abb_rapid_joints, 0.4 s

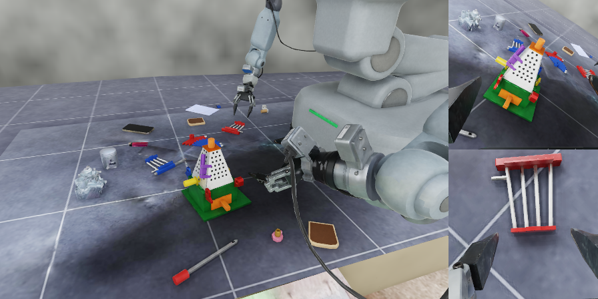R joints -89 18 -17 65 43 30 -20, 136 -508 52, 38 36 -85, 68 -73 0, 75. L joints 58 -26 10 -72 -66 -10 63, 394 264 275, 36 -89 -28, -79 -45 41, 101. Camera 642 747 584, -28 -83 -48, -95 31 0
T_ROB_R: MoveAbsJ [-89.1,18.2,-16.8,64.9,43.3,29.8,-20.0], vmax, fine, tool0;
T_ROB_R: g_MoveTo 74.9;
T_ROB_L: MoveAbsJ [58.1,-25.6,10.2,-72.0,-66.3,-10.2,62.9], vmax, fine, tool0;
T_ROB_L: g_MoveTo 101.3;

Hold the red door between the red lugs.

T_ROB_R: MoveAbsJ [-85.4,23.5,-16.8,58.7,40.8,30.0,-23.2], vmax, fine, tool0;
T_ROB_R: g_MoveTo 73.9;
T_ROB_L: MoveAbsJ [58.1,-25.6,10.2,-71.9,-66.3,-10.2,62.9], vmax, fine, tool0;
T_ROB_L: g_MoveTo 101.4;
